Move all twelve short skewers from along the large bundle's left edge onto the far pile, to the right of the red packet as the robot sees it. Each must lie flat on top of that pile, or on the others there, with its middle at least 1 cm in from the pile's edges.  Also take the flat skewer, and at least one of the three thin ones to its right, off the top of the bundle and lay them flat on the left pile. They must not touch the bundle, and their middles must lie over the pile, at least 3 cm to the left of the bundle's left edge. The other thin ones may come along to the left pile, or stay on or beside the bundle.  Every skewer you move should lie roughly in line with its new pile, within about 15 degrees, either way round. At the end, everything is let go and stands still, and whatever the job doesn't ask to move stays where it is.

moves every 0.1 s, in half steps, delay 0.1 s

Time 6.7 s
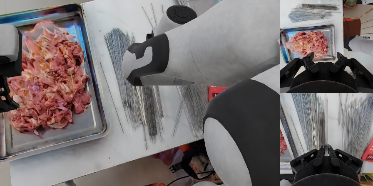C568 R518694340491600498599509513010e543548263 L427636306502600500517500401085e443553189

R626494501503496481490
R628498503503496481490
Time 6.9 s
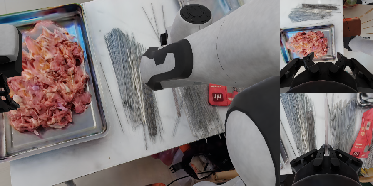C568 R531693340498600500599502515010e547547262 L427636306502600500517500401085e443553189

R628500503504496480490
R626500501504496480490
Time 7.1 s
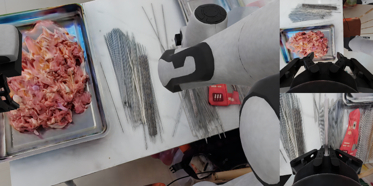C568 R545694340505600500599495516010e550547261 L427636306502600500517500401085e443553189

R624504502504496480490
R627506504504496480490
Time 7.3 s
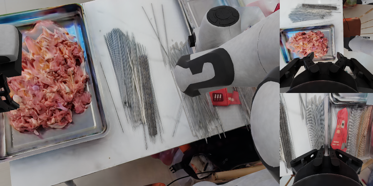C568 R559694341513599502598487517010e553547261 L427636306502600500517500401085e443553189

R624514504504496480490
R618518505503496481490
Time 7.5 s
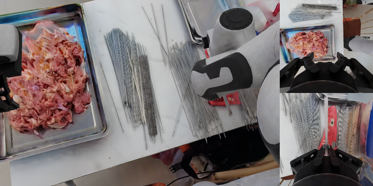C568 R572695341520598503596480519010e554548263 L427636306502600500517500401085e443553189

R598524504502498491490
R581528505
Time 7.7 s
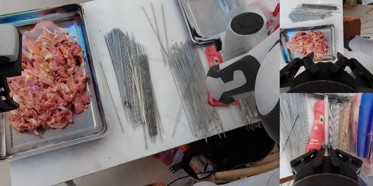C568 R584697341526597504595474520010e555549267 L427636306502600500517500401085e443553189

R554532504
R533536504
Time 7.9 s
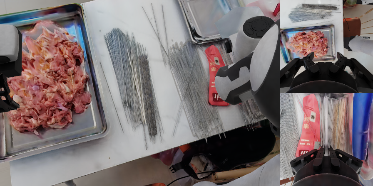C568 R592700341526597505595474519010e556551273 L427636306502600500517500401085e443553189

R510526503
R506516502
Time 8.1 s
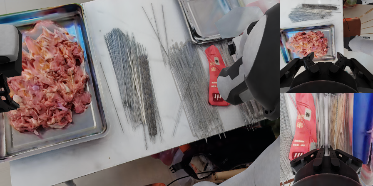C568 R595705342526597504594474520010e555554278 L427636306502600500517500401085e443553189

R504502501
hold
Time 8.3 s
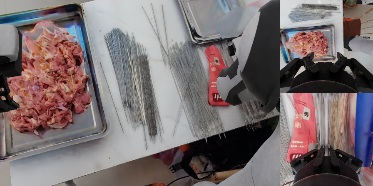C568 R595705342526597505594474520010e555554279 L427636306502600500517500401085e443553189

hold
hold
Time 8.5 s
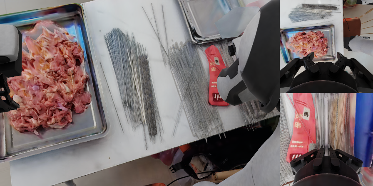C568 R595705342526597505595474520010e555554279 L427636306502600500517500401085e443553189

hold
hold
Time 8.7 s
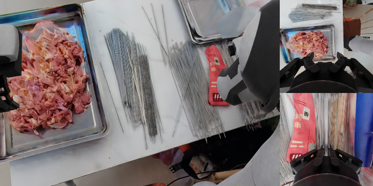C568 R595705342526597505595474520010e555554279 L427636306502600500517500401085e443553189

hold
hold
R500498500500500500514
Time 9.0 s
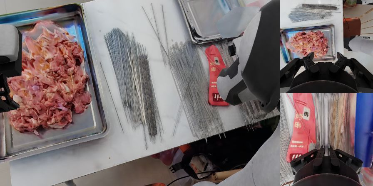C568 R595705342525597505595474520010e555554279 L427636306502600500517500401085e443553189

R500498500500500500509
R500498500500500500509
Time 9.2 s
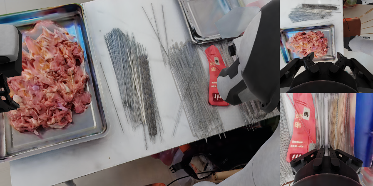C568 R595705342525597505595474520014e555554279 L427636306502600500517500401085e443553189

R498498499
R491480498
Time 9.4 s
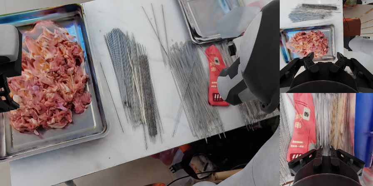C568 R595705342525597505595474520019e556554278 L427636306502600500517500401085e443553189

R486464498
R458454494499502502507
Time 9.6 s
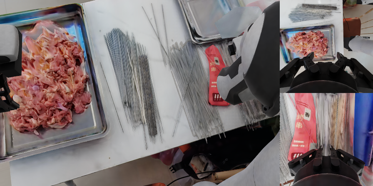C568 R594702342525597505595474520019e556553276 L427636306502600500517500401085e443553189

R437456491499502504507
R401470490498502512505
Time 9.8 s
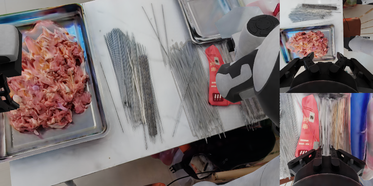C568 R589698341524597504595476519023e556550269 L427636306502600500517500401085e443553189

R384482489497504516500
R375496487495504519500
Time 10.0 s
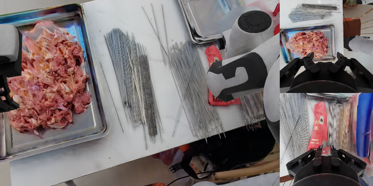C568 R578694340519598504596480518026e556548263 L427636306502600500517500401085e443553189

R376498490496504517500
R378500490497504519500
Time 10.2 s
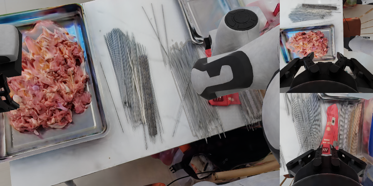C568 R565694339513599502598487517026e554547261 L427636306502600500517500401085e443553189

R377502488496504520500
R375508487496502520500
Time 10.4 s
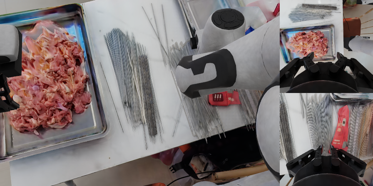C568 R552694338506600501599494516026e552547260 L427636306502600500517500401085e443553189

R374510491496502520500
R379514492497504519500
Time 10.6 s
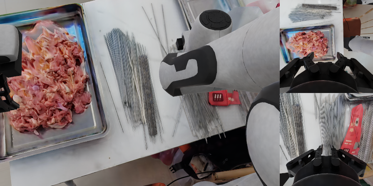C568 R538695336498600499599502516026e550547260 L427636306502600500517500401085e443553189

R383518493497504519500
R400524495498504514500
